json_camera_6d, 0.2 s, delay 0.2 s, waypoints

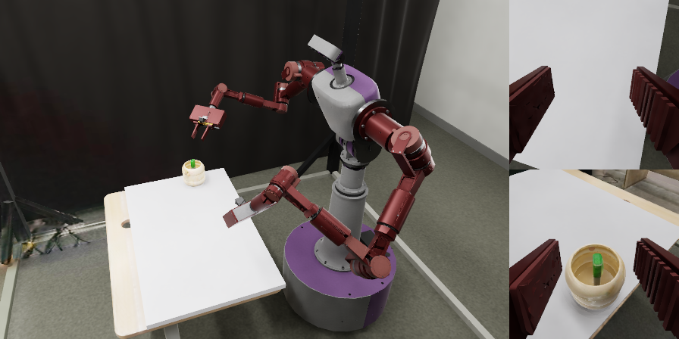R -268 -156 1901, -35 86 -38, -92 -23 33, 45. L -59 168 1384, -38 34 86, 80 -34 49, 49. Camera 1155, 0 -83 -56
{"right": {"position": [-0.268, -0.156, 1.901], "rotation": [-0.197, -0.461, -0.865, -0.916, -0.228, 0.331], "gripper": 0.045}, "left": {"position": [-0.059, 0.168, 1.384], "rotation": [-0.461, -0.876, 0.142, 0.803, -0.343, 0.488], "gripper": 0.049}}

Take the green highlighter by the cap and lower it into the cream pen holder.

{"done": true}
